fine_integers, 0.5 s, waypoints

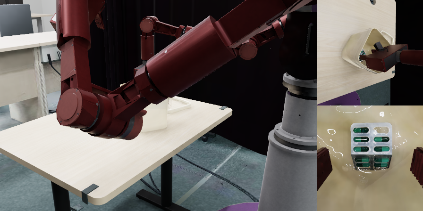R 547 -28 78, 0 0 -100, 31 -95 0, 69. L 563 215 357, 37 -62 -69, 0 -74 67, 92. Camera -155 843 481, 56 -75 -34, -80 -60 0
54731,-2793,7772,31001,4923,-43,6948,56308,21509,35667,23691,1810,4569,9200

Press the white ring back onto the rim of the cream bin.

54827,-2929,12264,31003,4882,-23,6960,56232,21126,35636,23704,1684,4554,9200
